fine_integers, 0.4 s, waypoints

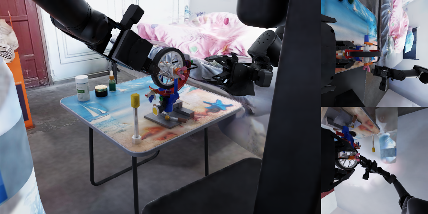R 228 -59 196, 39 91 15, -1 -15 99, 55. L 341 84 200, -3 -81 -58, -100 4 0, 36. Camera -349 657 461, 69 -61 -40, -66 -75 0
22811,-5893,19625,4235,18463,21598,5487,34138,8400,19964,16151,-16789,8280,3562

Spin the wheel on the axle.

22811,-5886,19628,4239,18468,21594,5592,34187,9147,18769,15880,-16286,8630,3636
